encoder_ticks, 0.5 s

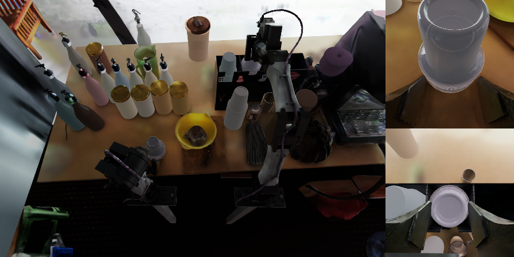R joints 2 111 115 -33 0 0, 550 -209 299, 87 4 -50, 4 -100 0, 61. L joints 65 83 8 -22 75 97, 180 249 20, 86 -44 -27, -46 -89 1, 87. Camera -194 37 986, 48 2 -88, 2 -100 -2
2075,3316,3353,1668,2046,2048,61,2783,2996,2142,1794,2896,3151,87

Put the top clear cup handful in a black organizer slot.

2071,3355,3335,1660,2045,2044,54,2774,2983,2135,1818,2897,3122,87
